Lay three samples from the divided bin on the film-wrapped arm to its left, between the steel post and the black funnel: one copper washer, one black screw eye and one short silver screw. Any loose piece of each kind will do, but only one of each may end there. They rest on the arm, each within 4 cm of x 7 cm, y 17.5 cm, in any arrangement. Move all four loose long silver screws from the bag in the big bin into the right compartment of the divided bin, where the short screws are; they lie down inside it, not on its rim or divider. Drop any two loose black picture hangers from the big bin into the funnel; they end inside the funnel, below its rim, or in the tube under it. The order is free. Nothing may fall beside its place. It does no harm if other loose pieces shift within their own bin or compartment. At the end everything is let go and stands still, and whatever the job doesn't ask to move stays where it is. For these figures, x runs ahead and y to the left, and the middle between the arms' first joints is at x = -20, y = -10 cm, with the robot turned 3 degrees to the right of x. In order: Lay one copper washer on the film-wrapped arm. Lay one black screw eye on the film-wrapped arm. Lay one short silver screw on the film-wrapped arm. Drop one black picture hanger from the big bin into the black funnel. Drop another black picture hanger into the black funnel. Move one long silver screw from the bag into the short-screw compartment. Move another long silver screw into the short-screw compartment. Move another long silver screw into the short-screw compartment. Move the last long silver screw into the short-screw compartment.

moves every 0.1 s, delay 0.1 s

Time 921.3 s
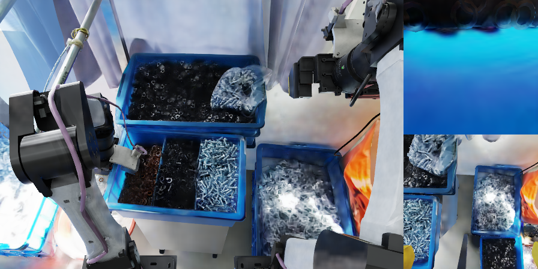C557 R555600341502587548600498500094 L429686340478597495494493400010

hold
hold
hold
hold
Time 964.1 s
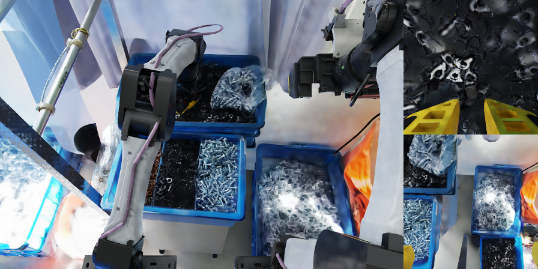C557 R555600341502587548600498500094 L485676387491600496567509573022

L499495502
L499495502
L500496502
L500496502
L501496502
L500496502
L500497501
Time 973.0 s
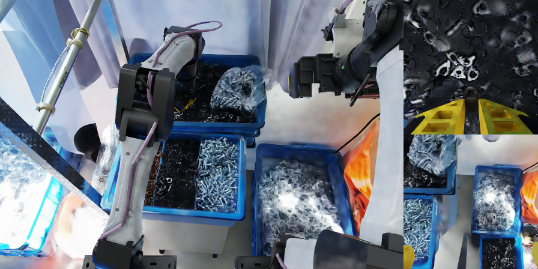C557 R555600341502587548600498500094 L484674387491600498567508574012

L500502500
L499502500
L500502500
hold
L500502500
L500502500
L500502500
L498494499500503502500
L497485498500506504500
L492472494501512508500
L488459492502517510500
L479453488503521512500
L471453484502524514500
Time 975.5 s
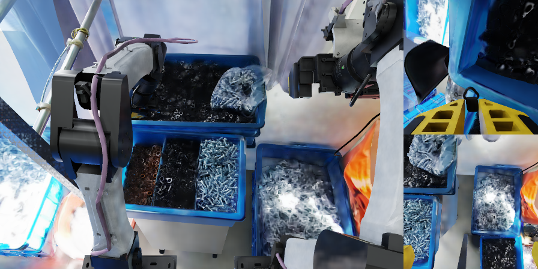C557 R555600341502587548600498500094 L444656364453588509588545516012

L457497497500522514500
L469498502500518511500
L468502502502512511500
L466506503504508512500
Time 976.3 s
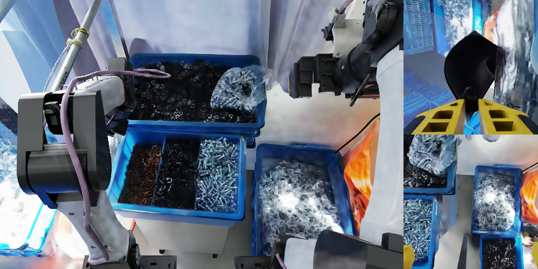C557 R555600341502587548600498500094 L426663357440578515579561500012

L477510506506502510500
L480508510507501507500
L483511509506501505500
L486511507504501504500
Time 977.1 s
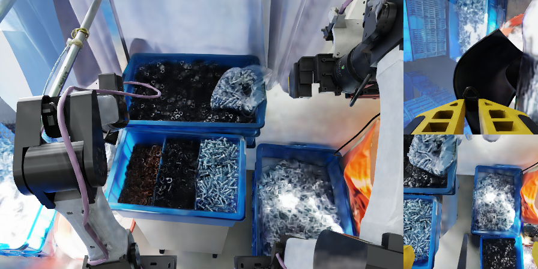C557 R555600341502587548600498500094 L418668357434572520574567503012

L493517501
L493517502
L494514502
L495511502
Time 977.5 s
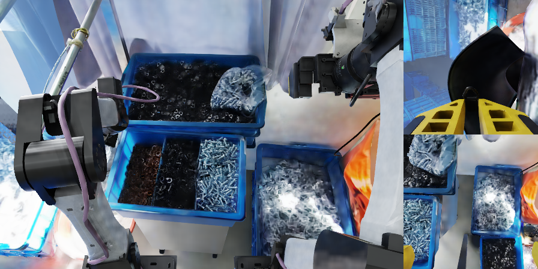C557 R555600341502587548600498500094 L417670357433572520574567503012

L496508502
L497508502
L497509501
L497508501
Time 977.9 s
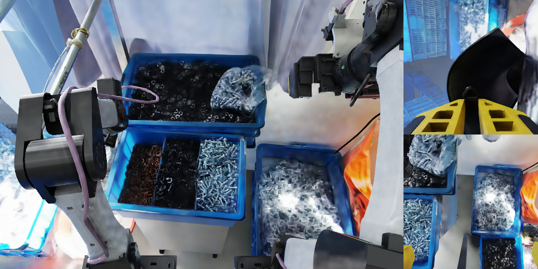C557 R555600341502587548600498500094 L416672357433572520573568503012

L498505500
hold
hold
hold
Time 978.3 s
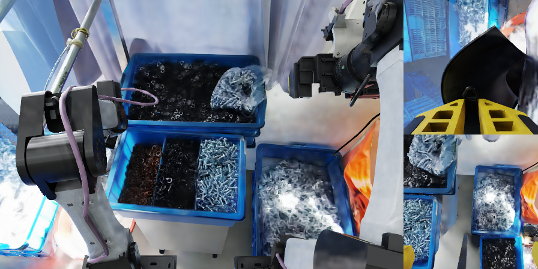C557 R555600341502587548600498500094 L416673357433571520573568503012

hold
R500500500500500500495 L500500499500500500514
R500500500500500500495 L500500500500500500508
R500500500500500500492
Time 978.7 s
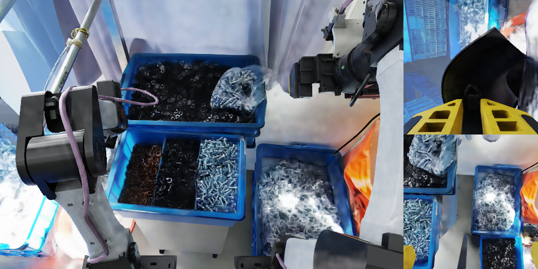C557 R555600341502587548600498500090 L416673357433572520574568502022

R500500500500500500492
R500500500500500500492
R500500500500500500492
R500500500500500500492
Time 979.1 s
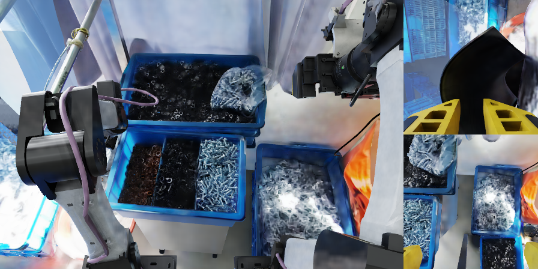C557 R555600341502587548600498500079 L416673357433572520573568502020

R500500500500500500492
R500500500500500500492
R500500500500500500492
R500500500500500500492
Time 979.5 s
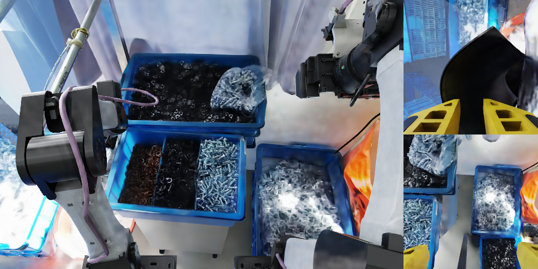C557 R555600341502587548600498500066 L416673357433572520573568502020

R500500500500500500492
R500500500500500500492
R500500500500500500492
R500500500500500500492
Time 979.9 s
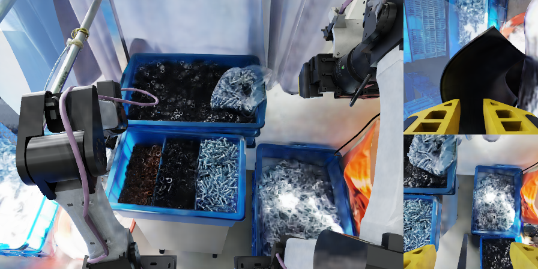C557 R555600341502587548600498500055 L416673357433572520573568502020

R500500500500500500492
R500500500500500500492
R500500500500500500492
R500500500500500500492
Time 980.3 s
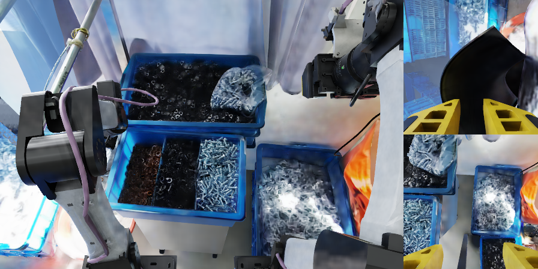C557 R555600341502587548600498500045 L416673357433572520573568502020

R500500500500500500492
R500500500500500500492
R500500500500500500492
R500500500500500500492
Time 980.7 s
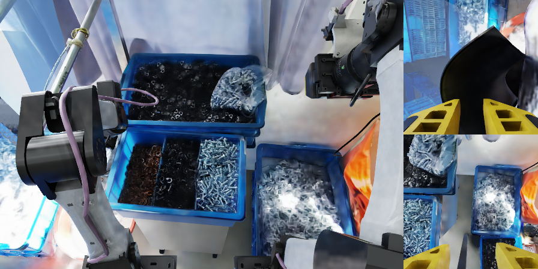C557 R555600341502587548600498500033 L416673357433572520573568502020

R500500500500500500492
R500500500500500500492
R500500500500500500492
R500500500500500500494
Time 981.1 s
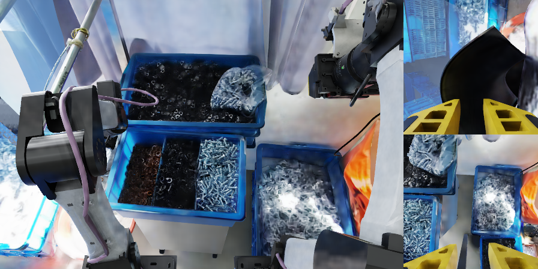C557 R555600341502587548600498500021 L416673357433572520573568502020

hold
hold
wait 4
R495507507499500500500 L503494501
R491513514498499500500 L505489501
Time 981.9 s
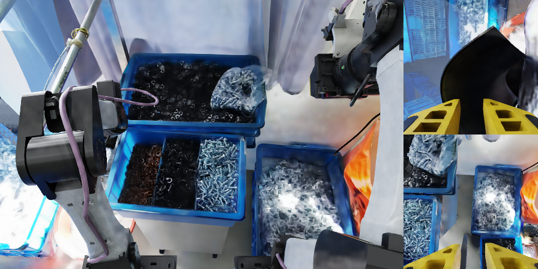C557 R555600341502587548600498500019 L416673357433572520573568502020

R485522523497499501500 L509481502
R484528530496500501500 L512475503
R486526529497502501500 L513473503
R487525531498502500500 L522470504502500495500
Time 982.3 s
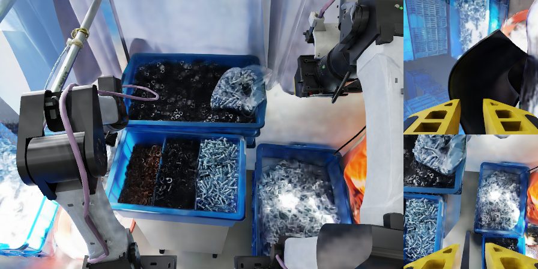C557 R549608347498590543600500504019 L417668358432571519573569502020

R486524532498502500500 L529470504500501490500
R486524531 L532472503498501487500
R485527532498502500500 L535476497498502484500
R484528532497502500500 L537481490496502481500
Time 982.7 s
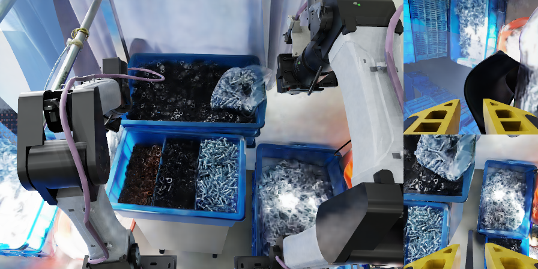C557 R544615356498592540600500505019 L423658363436574520576565504020

R484526531498502500500 L537484485496502480500
R484527532497502501500 L534486484497503479500
R484525533498502501500 L532487482498503478500
R484523532 L529490482498504479500
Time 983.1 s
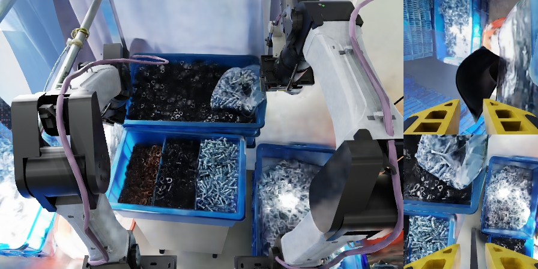C557 R537627365497594534600502505019 L430653360450584519586551501020

R482521534499501500500 L529489482499504478500
R482519534500501500500 L528489482500504478500
R483517534500501500500 L526488482500503479500
R489513524 L521490486500503483500
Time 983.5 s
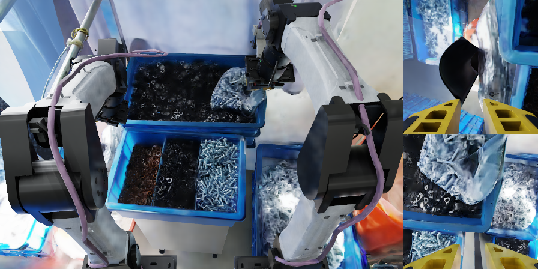C557 R532634373496595531600503506019 L435650357462590520592539499020

R491510520500501500500 L520492487500503485500
R492508518 L519493488500503486500
R491508518 L518493488500503486500
R491510515500500500500 L516492489501503487500
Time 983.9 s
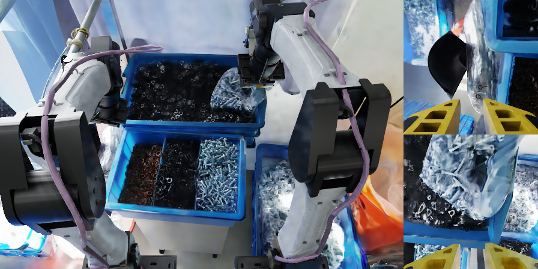C557 R529637378495595530600503505019 L438649355471594520595530498020

R493509513 L515492490501503489500
R494506513 L515492491501503490500
R494505512500500500500 L515493492501503491500
R494505511 L514493492501503491500
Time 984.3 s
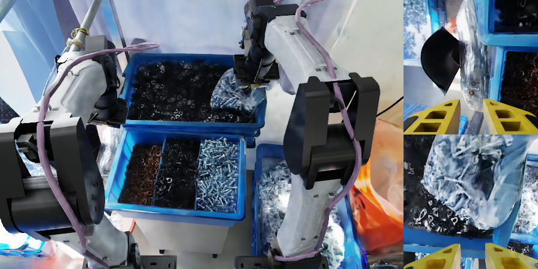C557 R528640380495596529600503506019 L439648353476595520597525498020

R494506511 L513493493501503491500
R494506508 L512493493501503492500
R495504507 L511493494501503493500
R496502506 L511493495501503494500
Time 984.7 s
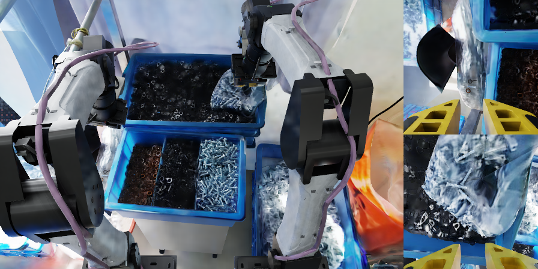C557 R527641382495596528600503506019 L440647352479596520598522498020

R497501505 L510493496502503494500
R497501505 L509494496502503494500
R497501505 L509494496502503494500
R498501504 L508496496501502496500
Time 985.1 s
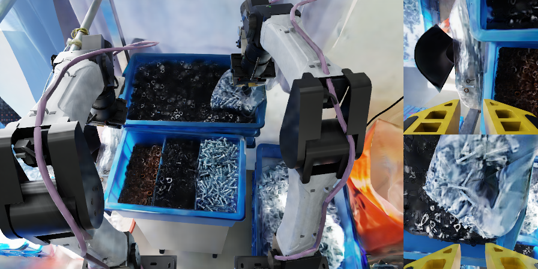C557 R526641383495596529600504506019 L441645352482596522598519497020

R499501502 L506499497500502497500
L504502498
L503503498
L501502499
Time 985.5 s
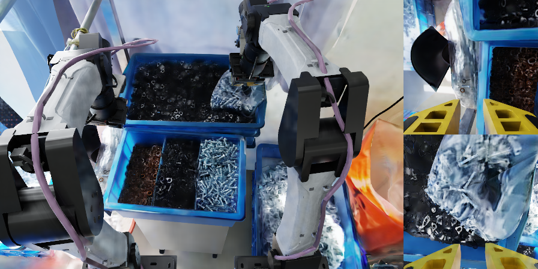C557 R526641383495596529600504506019 L442645351485596522599517496020

L500502499
L500502499
L500502499
L500502499
L500502499
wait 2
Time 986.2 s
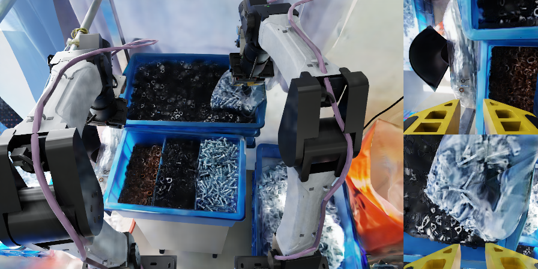C557 R526641383495596529600503505019 L443645351485596522599516495020

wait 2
R499502501499496499495
R499503502499493498495
R498505503498486496500
R497508502497481494500
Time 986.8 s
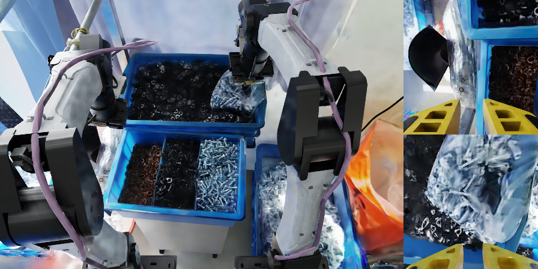C557 R526642385495596529599501512015 L443645351485596522599516495020

R497508501496477493500
R497510499496474493500
R497510498495473492500
R497510498495472492500
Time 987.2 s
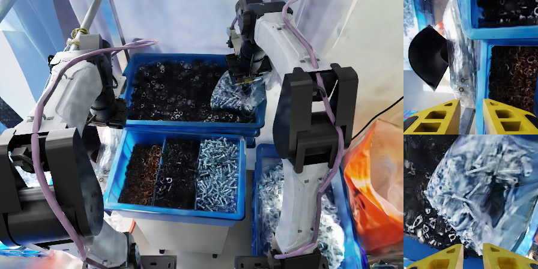C557 R524644388495596527594495533015 L443646351485596522599516495020

R496510499495472493500
R496510498495472492500
R497510497494472492500
R497510497494471492500
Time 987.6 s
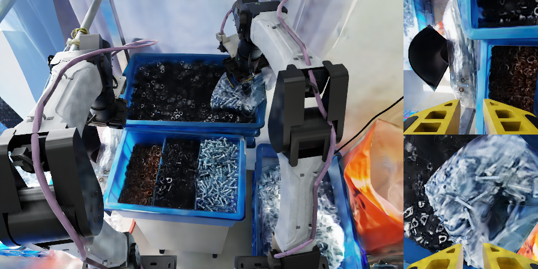C557 R523647390496597524582490556015 L443646351485596522599516495020

R497511496494471492500
R498512496494472492500
R498512496494472492500
R498511497494472492500
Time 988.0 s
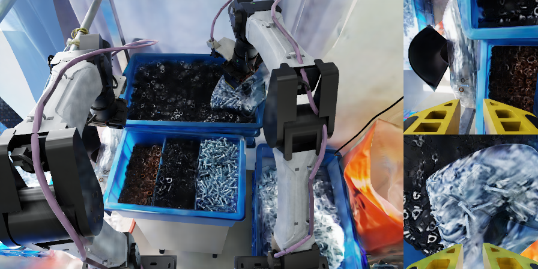C557 R522649392497598522567486573015 L443646351485596522599516495020

R498511496494471492500
R498511495494471492500
R498511495493472492500
R498511495493474492500
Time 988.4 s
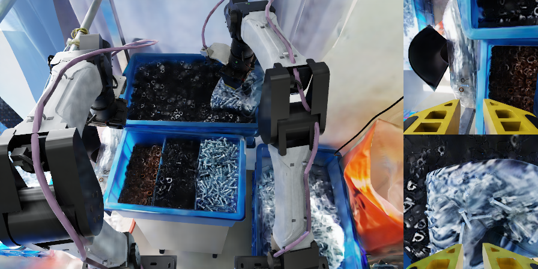C557 R521652393499598520544483588015 L443646351485596522599516495020

R499509494494479494500
R500510492493480494500
R500509493493479494500
R499509494494481495500
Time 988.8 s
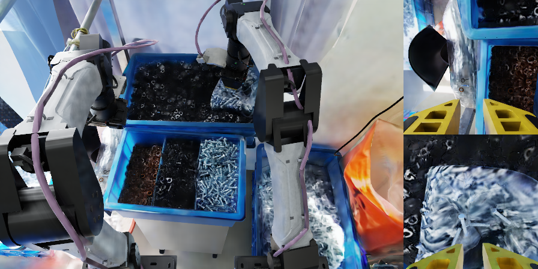C557 R520653395501598519526482595015 L443646351485596522599516495020

R500508491494487496500
R501506489494492498500
R501505489494495499500
R501505490495497499500
